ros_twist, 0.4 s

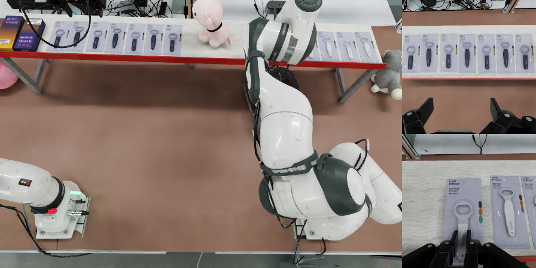R 517 -307 334, 41 -5 -91, -3 -100 4, 17. L 461 310 520, 24 0 -97, -2 -100 0, 88. Camera -165 -25 1075, 40 -2 -92, 0 -100 2

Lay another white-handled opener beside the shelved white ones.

right_twist: {linear: {x: 0.025, y: 0.004, z: -0.010}, angular: {x: 0.01, y: 0.01, z: -0.01}}
right_gripper: {position: 0.000}
left_twist: {linear: {x: 0.000, y: 0.000, z: 0.000}, angular: {x: 0.00, y: 0.00, z: 0.00}}
left_gripper: {position: 0.089}
